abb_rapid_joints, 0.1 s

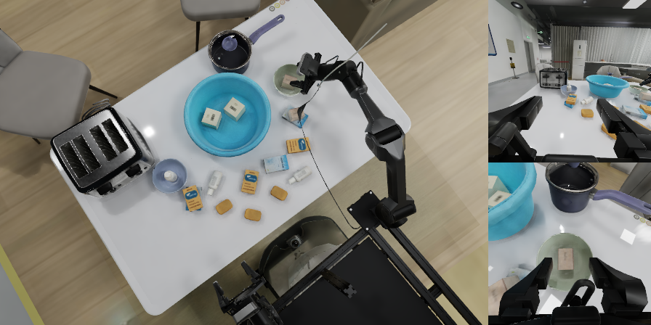R joints -12 138 -126 31 51 -55, 600 -337 99, 56 30 -77, 53 -85 5, 59. L joints -3 3 0 0 4 -4, 184 282 203, 100 -4 1, -4 -100 -1, 88. Camera 299 137 1258, 13 -10 -99, -61 -80 0
T_ROB_R: MoveAbsJ [-12.4,138.0,-126.2,31.1,50.5,-55.4], vmax, fine, tool0;
T_ROB_R: g_MoveTo 59.2;
T_ROB_L: MoveAbsJ [-3.0,3.2,0.0,0.4,4.0,-4.4], vmax, fine, tool0;
T_ROB_L: g_MoveTo 87.8;

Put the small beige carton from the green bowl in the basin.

T_ROB_R: MoveAbsJ [-12.7,139.0,-126.6,33.8,52.6,-56.3], vmax, fine, tool0;
T_ROB_R: g_MoveTo 58.0;
